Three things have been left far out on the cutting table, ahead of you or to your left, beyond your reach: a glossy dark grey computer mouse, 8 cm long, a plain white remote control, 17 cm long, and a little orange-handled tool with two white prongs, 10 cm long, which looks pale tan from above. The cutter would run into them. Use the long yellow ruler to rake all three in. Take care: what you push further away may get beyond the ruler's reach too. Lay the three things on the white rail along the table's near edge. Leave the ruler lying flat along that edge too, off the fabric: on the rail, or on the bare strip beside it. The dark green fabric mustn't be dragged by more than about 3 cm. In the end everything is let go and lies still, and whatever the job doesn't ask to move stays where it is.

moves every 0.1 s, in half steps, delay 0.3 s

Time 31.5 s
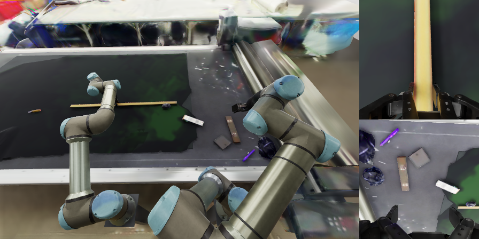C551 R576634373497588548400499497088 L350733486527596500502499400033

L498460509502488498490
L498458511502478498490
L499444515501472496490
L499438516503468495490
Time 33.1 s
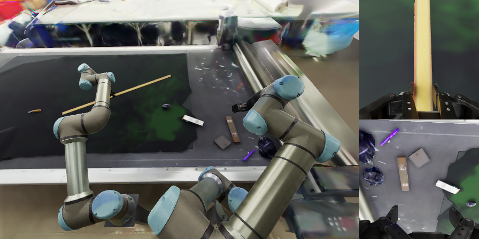C551 R576634373497588548400499497088 L349710491531594514541500409033

L500496500
hold
hold
hold
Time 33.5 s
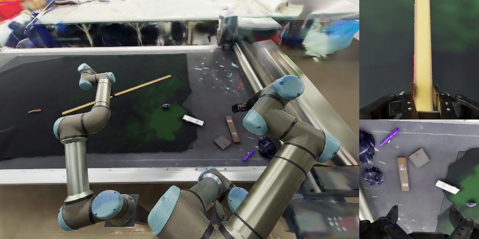C551 R576634373497588548400499497088 L349710491531594514541500409033

hold
L491500498500498500490
L466496493500488500490
L424492482498476502490
L381486469499460504490
L347484454499450504490
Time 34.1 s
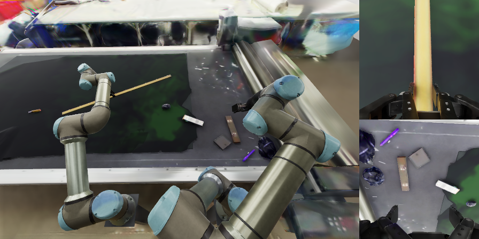C551 R576634373497588548400499497088 L349710491531594514542500409033

L318478437499438504490
L294474420499430504490
L278470401501420504490
L267468381503414503490
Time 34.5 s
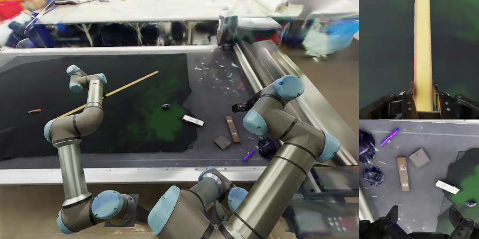C551 R576634373497588548400499497088 L327707485524595521563501422033

L265464361505410503490
L265462342507408503490
L273462324509408502490
L287460313511408504490
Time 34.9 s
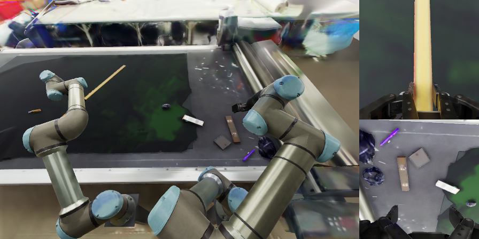C551 R576634373497588548400499497088 L288702467509595530593503462033

L306460305511412504490
L326460304513416503490
L348464308515422501490
L371466321515430501490
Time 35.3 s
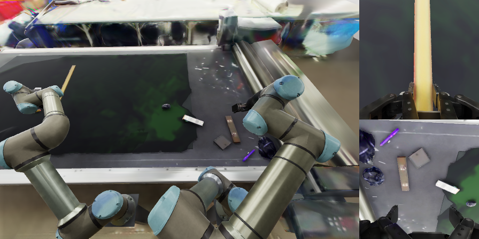C551 R576634373497588548400499497088 L248695436488593534598505519033

L396470341515438501490
L420474366511450504490
L443482398509462502490
L466488436504478501490
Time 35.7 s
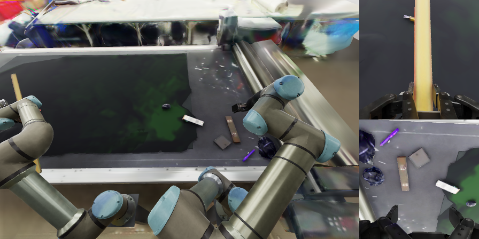C551 R576634373497588548400499497088 L221689402471590532578503562033

L485496470504490499490
L496500491
hold
hold
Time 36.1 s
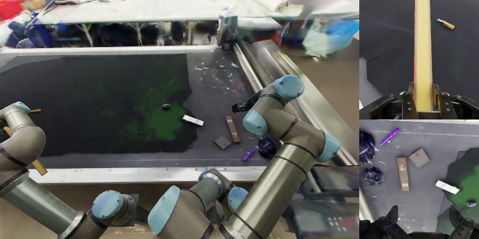C551 R576634373497588548400499497088 L211686386463588530563500578033

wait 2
L513594503490504492490
L546766504476514473490
L546752502476514475490
L552734495478512474490
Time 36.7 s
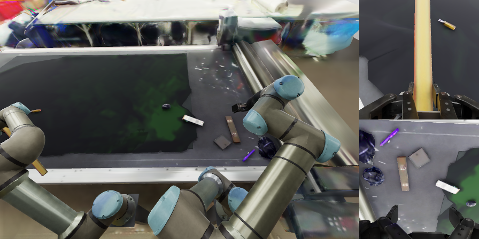C551 R576634373497588548400499497088 L211687385463588530563500578033

L525594494492506490490
L520576496492504492490
L502508500
hold
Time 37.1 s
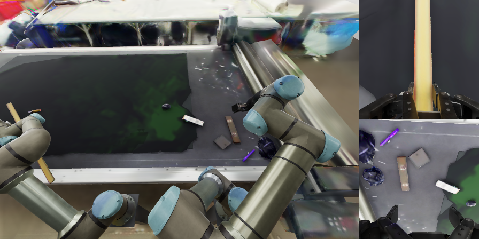C551 R576634373497588548400499497088 L218725385478595520568500573033

L502504502
L502506502
L502504502
L500504500
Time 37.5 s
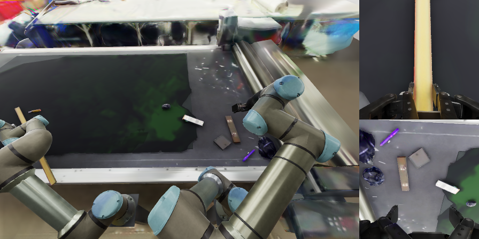C551 R576634373497588548400499497088 L220730385480596519569500573033

hold
hold
hold
hold
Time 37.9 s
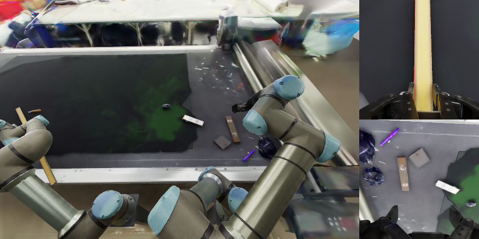C551 R576634373497588548400499497088 L220730385480596519569500573033

L502504500
L502508500500502498490
L502510502500506498490
L503510503500508498490
L505506503500510500490
L505504505500512500490
L508502507500516500490
L510500508500518500490
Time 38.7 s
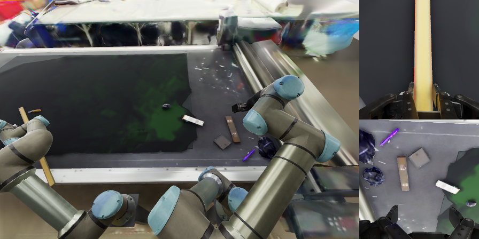C551 R576634373497588548400499497088 L220732385482596519571500570033

L512500510500520500490
L514500509500522500490
L514496509500524500490
L514496509500524500490
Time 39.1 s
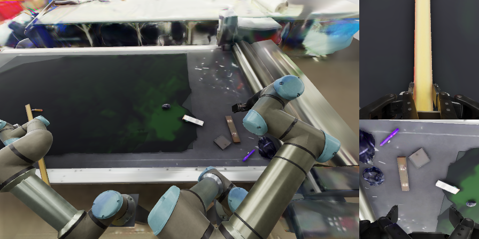C551 R576634373497588548400499497088 L222732386483596520578500563033

L514494509500524500490
L514494509500524500490
L514492507500524500490
L514492507502524500490
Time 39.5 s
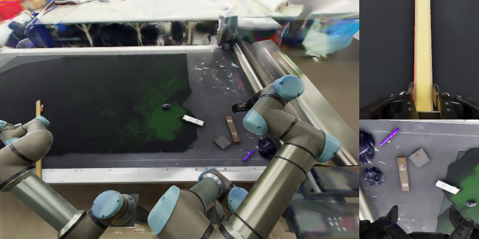C551 R576634373497588548400499497088 L224733388487597522586500551033

L514490509502524500490
L514492507502524500490
L513492505500524502490
L513492505500524502490
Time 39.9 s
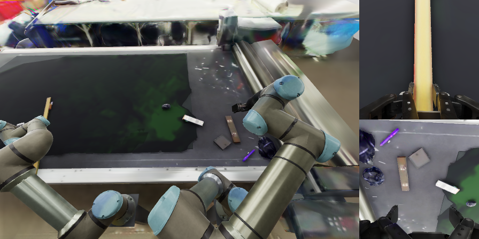C551 R576634373497588548400499497088 L227733389491597524593500538033

L515492503500524502490
L517492504500524500490
L515492505502524500490
L515494503500524500490
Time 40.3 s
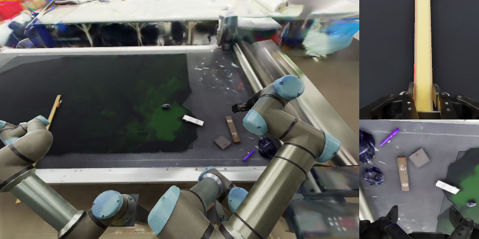C551 R576634373497588548400499497088 L229733390494597525597500524033

L515492503502524500490
L515494501500524500490
L517492502502524500490
L514492499500524502490
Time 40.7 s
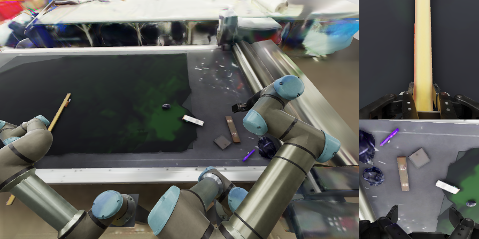C551 R576634373497588548400499497088 L232733391498597526600500509033

L516492499500524502490
L516494499500524500490
L516494501502524500490
L516492499502524500490
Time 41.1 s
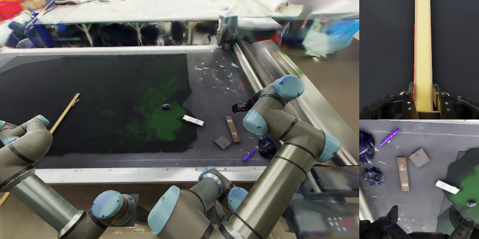C551 R576634373497588548400499497088 L235733391502597526600500494033

L516494497500524502490
L515492495500524500490
L515494495500524500490
L516494497502524500490
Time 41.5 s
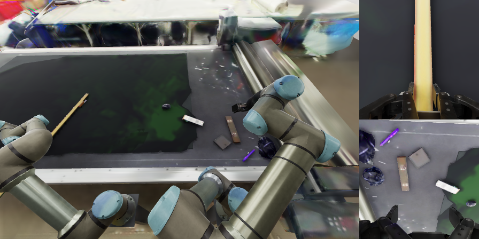C551 R576634373497588548400499497088 L238733390506597525598499479033

L513494493502522502490
L515494493502522500490
L515492493500524500490
L515494493500524500490
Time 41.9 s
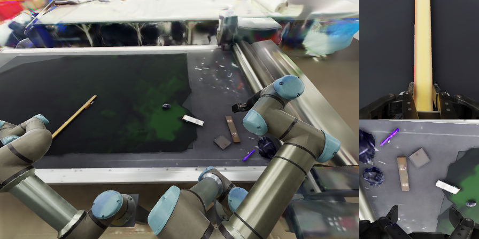C551 R576634373497588548400499497088 L241733390510597524593499464033

L513494493500524502490
L513492493500524502490
L513494493500524500490
L512494491500524500490
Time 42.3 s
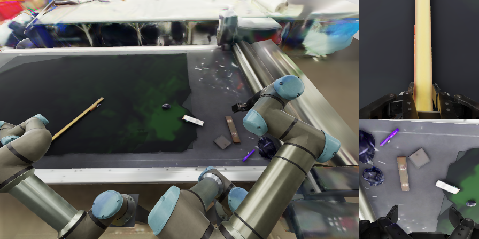C551 R576634373497588548400499497088 L243733388513597522587499451033

L510492492502524500490
L512494489502524500490
L510494490502520500490
L507492492500516502490
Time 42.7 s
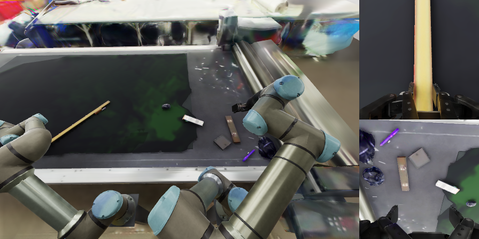C551 R576634373497588548400499497088 L246733387516597520579499439033

L505494495500512502490
L505494495500510500490
L503482497503504497490
L502468500505500495490
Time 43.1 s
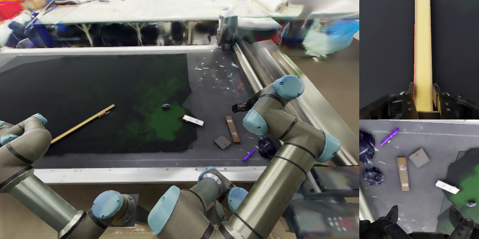C551 R576634373497588548400499497088 L247733385519596518571499430033

L498440500507498494490
L498416502507500494490
L508422498505496497490
L519442494504494499490
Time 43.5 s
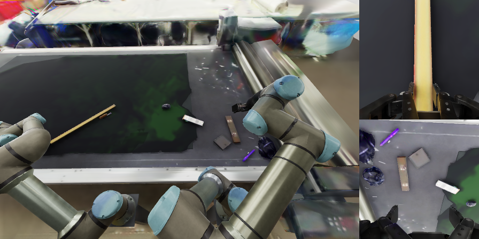C551 R576634373497588548400499497088 L248730385521596519569499428033

L534452488502490500490
L542442487504488499490
L542444487503488497490
L536452488504490499490
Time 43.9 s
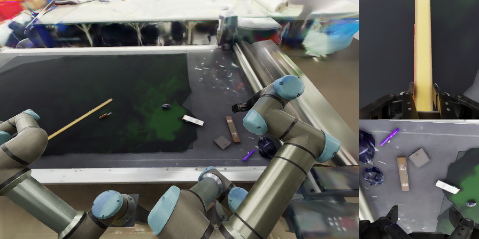C551 R576634373497588548400499497088 L250719384523595522571499430033

L520472496
L510484498
L500494502
L500494502
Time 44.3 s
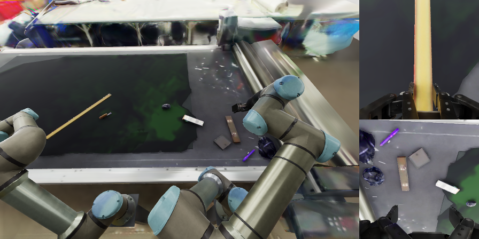C551 R576634373497588548400499497088 L257711382522594525576499434033

L500494502
L500494500
L500496500
hold
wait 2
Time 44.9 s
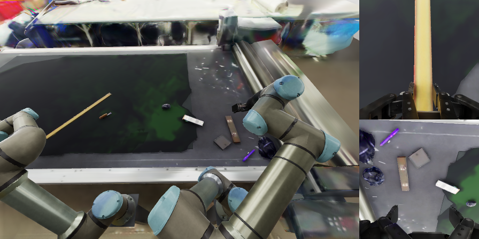C551 R576634373497588548400499497088 L258710382522594526576500435033

L508500500500502500490
L531500501500508500490
L566500504498518500490
L603500504498528502490
L633502498497534505490
L659506486499540504490
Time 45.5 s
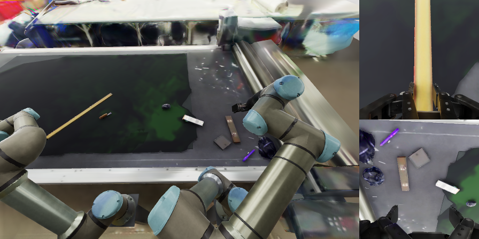C551 R576634373497588548400499497088 L261710382523594525574500433033

L676512472497546505490
L687518455499550504490
L688524441499552504490
L685528427498550502490
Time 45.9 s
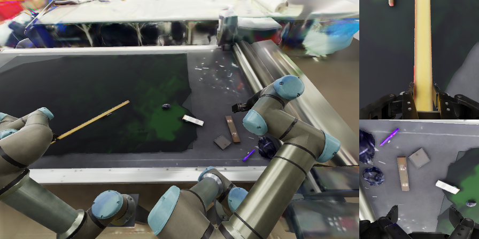C551 R576634373497588548400499497088 L285710381526595518558500418033

L672534417498550502490
L657536413498546502490
L635536413498542502490
L610532421498534502490
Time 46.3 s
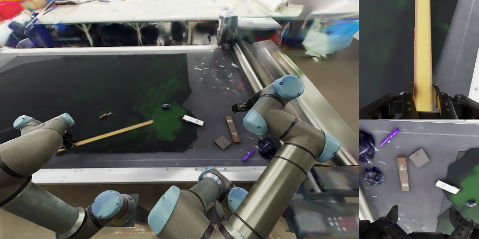C551 R576634373497588548400499497088 L319715369528596509529500404033

L580526435498526502490
L548518459500516502490
L521508483500506500490
L505504495
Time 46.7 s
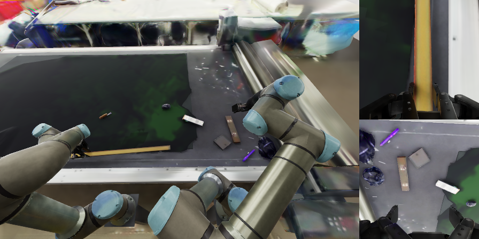C551 R576634373497588548400499497088 L342721354528596501505500400033

hold
hold
hold
L498530502
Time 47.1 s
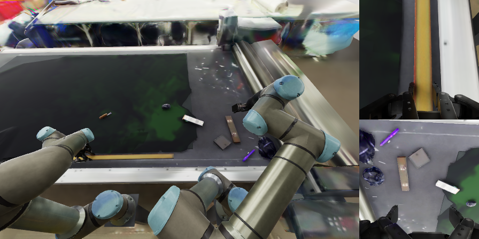C551 R576634373497588548400499497088 L347722351528596500500500400033

L498584500498500502490
L502606498
L503572495
L502524500
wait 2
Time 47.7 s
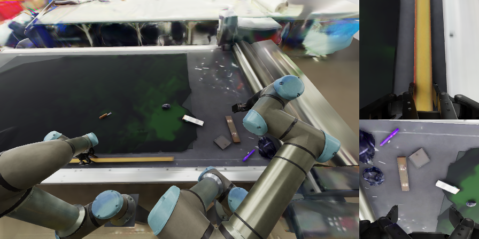C551 R576634373497588548400499497088 L347735351527596500500500400033

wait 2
L500500500500500500523
L498498500500500500523
L498498500500500500523
L500500500500500500515
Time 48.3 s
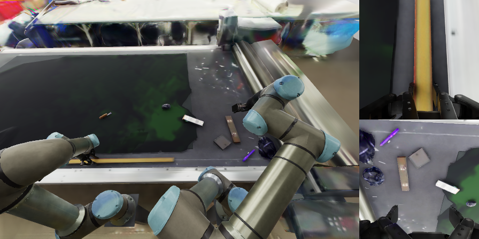C551 R576634373497588548400499497088 L347736351527596500500500400033

L500478498
L500456498
L496422521501488506490
L495406542501476512490
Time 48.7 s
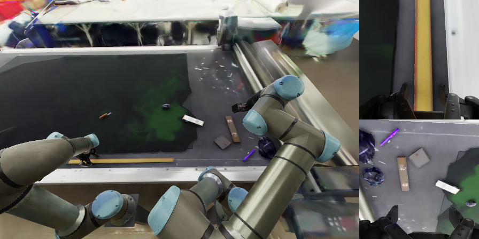C551 R576634373497588548400499497088 L347736351527596500500499400056

L491394570498466519491
L488396578496464521500
L492434555499476515500
L497472523499488506500
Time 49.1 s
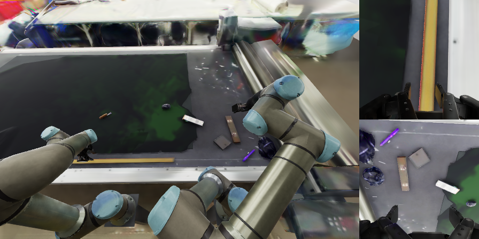C551 R576634373497588548400499497088 L346723355523597502509500400045

hold
hold
hold
hold
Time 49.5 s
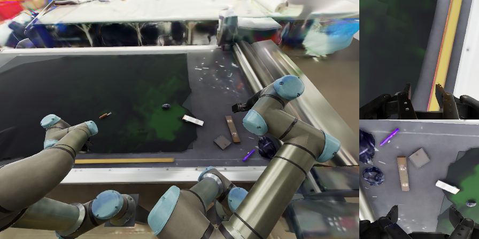C551 R576634373497588548400499497088 L345712363515599503523500403045

L498496509
L487492534500496502500
L474484567498490502500
L459480603497482505500
L451478633495478505500
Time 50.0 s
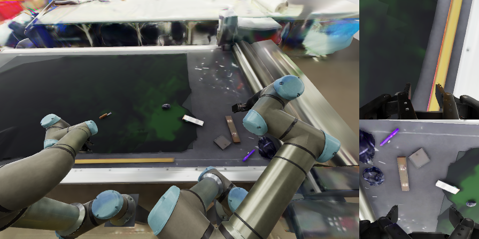C551 R576634373497588548400499497088 L345712364515599503523500403045

L446482657493474506500
L445486672493472508500
L447494681493470508500
L452502684496470509500
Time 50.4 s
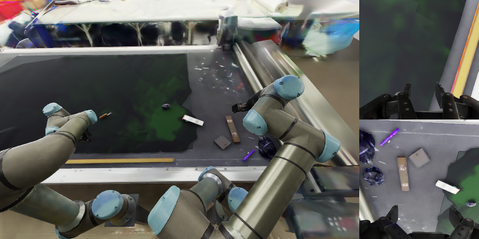C551 R576634373497588548400499497088 L337708384512599503533499406045

L459510681495470507500
L467518669496470509500
L475524651495472507500
L481528631497474507500
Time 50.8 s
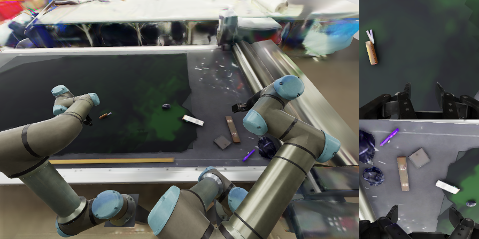C551 R576634373497588548400499497088 L328707416506600501550498414045

L488528607499480504500
L493524579499484504500
L496516548499490504500
L498508521
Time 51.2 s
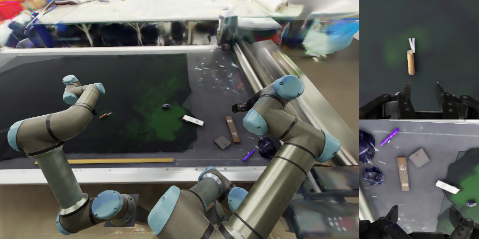C551 R576634373497588548400499497088 L324711443502600500564499423045

L501504504
hold
hold
hold
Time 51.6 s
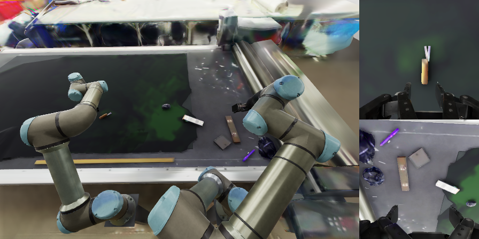C551 R576634373497588548400499497088 L323713451500600499569500427045

hold
L510546506
L527626511
L535662509
L523610501
L506534499
L500502500
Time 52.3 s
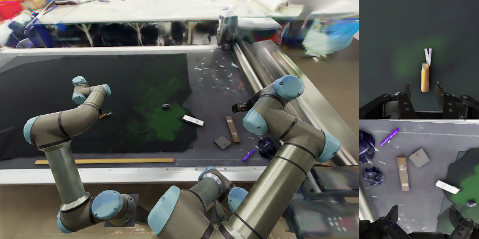C551 R576634373497588548400499497088 L326726453499600500569500428045

hold
hold
L500500500500500500460
L500500500500500500460
L500500500500500500460
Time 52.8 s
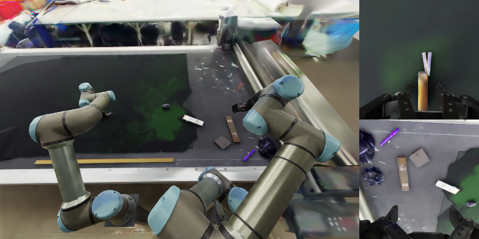C551 R576634373497588548400499497088 L327735453499600500569500427045

L500500500500500500473
L500500500500500500484
L500500500500500500484
L500484500500500500484
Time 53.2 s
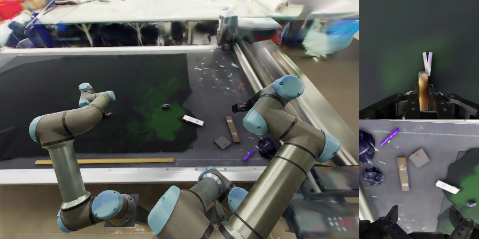C551 R576634373497588548400499497088 L327735453499600500569500428016

L500470500
L503436469
L505410439
L506430443
L501466475
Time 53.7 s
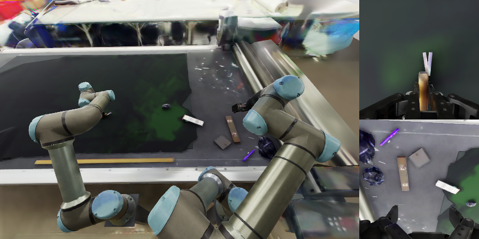C551 R576634373497588548400499497088 L328732452500600499569500428016

hold
hold
hold
L499496494500502500490
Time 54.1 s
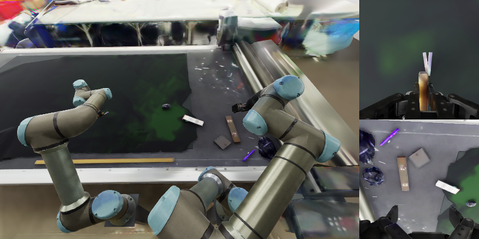C551 R576634373497588548400499497088 L328722445500600499569500427016

L494492475500506500490
L488488445500512500490
L483482414502518500490
L484478387502522500490
L486478362502526500490
L490480341500530500490
L496486321500534500490
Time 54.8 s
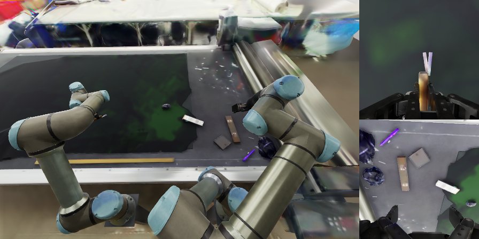C551 R576634373497588548400499497088 L326721434500600499563500422016

L503490307500536500490
L513500295500538500490
L524508292500538500490
L535516292502538500490
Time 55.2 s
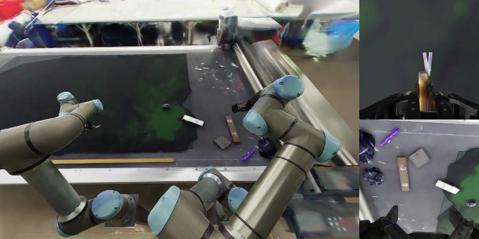C551 R576634373497588548400499497088 L325718404500600499547500412016

L541522301502536500490
L545528312502532500490
L547532332500530500490
L548532352500526500490
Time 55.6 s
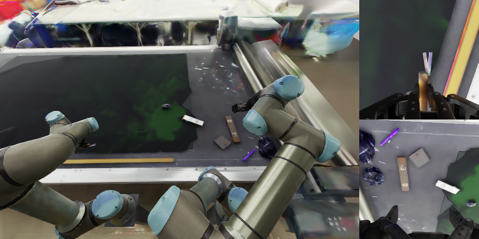C551 R576634373497588548400499497088 L329720367500600500524500403016

L543530380500522500490
L534524411500516500490
L521516446500510500490
L509506477
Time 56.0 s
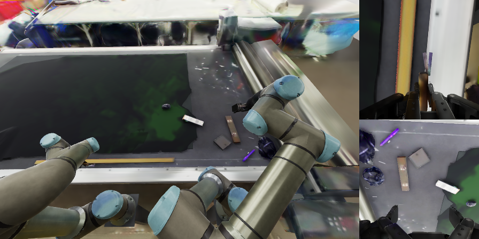C551 R576634373497588548400499497088 L338725337500600500506500400016

L503502495
hold
hold
hold
